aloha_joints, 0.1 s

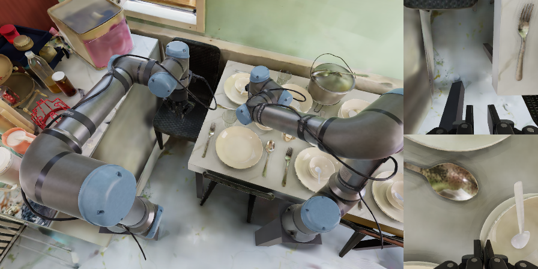R joints -52 -104 -113 -59 85 -327, 487 -214 70, 1 -15 -99, 8 -99 15, 6. L joints -105 -88 -103 -89 91 1, 375 149 233, -14 4 -99, -27 -96 0, 19. Camera -177 30 1049, 49 2 -87, 5 -100 0
[-1.828, -1.530, -1.803, -1.547, 1.584, 0.010, 0.21, -0.914, -1.808, -1.965, -1.038, 1.475, -5.704, 0.06]

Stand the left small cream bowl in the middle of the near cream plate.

[-1.828, -1.530, -1.803, -1.547, 1.584, 0.010, 0.22, -0.913, -1.744, -1.905, -1.158, 1.475, -5.703, 0.00]
